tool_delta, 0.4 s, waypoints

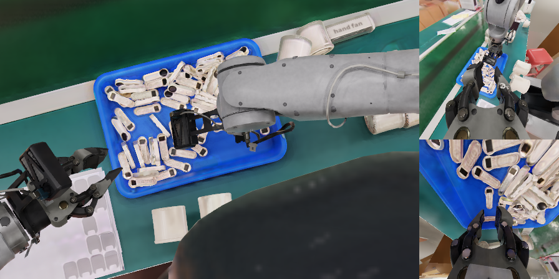R 51 982 201, -1 100 4, -16 -4 99, 24. L -149 767 91, 77 30 57, 60 0 -80, 21. Camera 1022, 0 99 17, 100 0 0

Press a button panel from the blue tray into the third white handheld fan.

R500498521501499499499 L500500500500500500501
